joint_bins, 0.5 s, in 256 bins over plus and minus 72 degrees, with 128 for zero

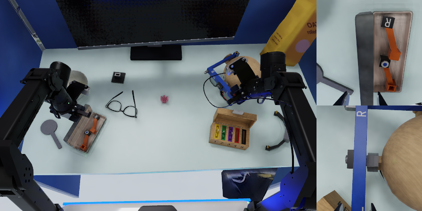R joints -3 96 83 -51 -17 -32, 406 -281 177, 44 25 -86, 52 -86 2, 29. L joints -1 105 88 -72 0 20, 347 290 113, 0 0 -100, -39 -92 0, 31. Camera -4 -5 864, 46 -1 -89, -2 -100 0

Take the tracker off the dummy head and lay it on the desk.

130 135 125 138 129 131 82 128 128 128 128 128 128 92
